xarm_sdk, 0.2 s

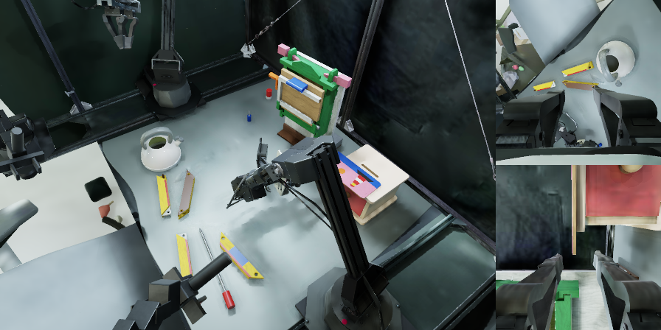R 163 -138 109, 98 -19 -2, -2 0 -100, 30. L -151 293 366, -33 -35 -88, 58 66 -48, 30. Camera -311 -529 794, 35 55 -76, 84 -55 -1
right.set_servo_cartesian([162.5, -138.4, 108.6, -91.0, -0.2, -100.7])
right.set_gripper_position(412)
left.set_servo_cartesian([-150.9, 293.4, 366.3, -151.2, -1.1, 138.1])
left.set_gripper_position(407)

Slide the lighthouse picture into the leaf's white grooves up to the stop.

right.set_servo_cartesian([166.7, -140.5, 112.4, -90.7, 0.0, -100.1])
right.set_gripper_position(405)
left.set_servo_cartesian([-150.9, 293.3, 366.2, -151.2, -1.0, 138.0])
left.set_gripper_position(419)
